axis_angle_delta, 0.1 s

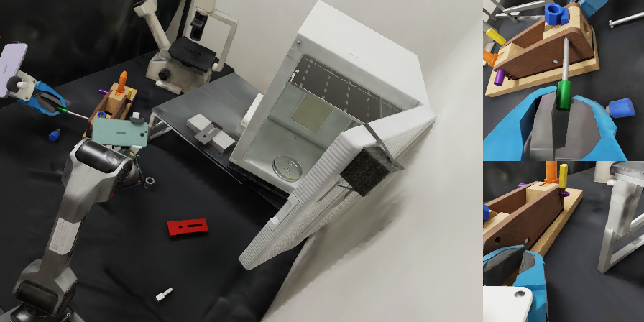R 486 27 51, 65 68 -34, 72 -70 0, 0. L 396 181 93, 66 -51 -55, -75 -42 -52, 13. Camera -174 -509 867, 74 13 -66, 47 -80 37

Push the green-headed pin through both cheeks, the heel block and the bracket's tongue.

right position: 0.1 -0.2 -0.1; rotation: -0.17 0.17 -0.97 0.1
left position: 0.2 -0.1 -0.1; rotation: 0.24 -0.78 -0.59 0.4; gripper: 0.0
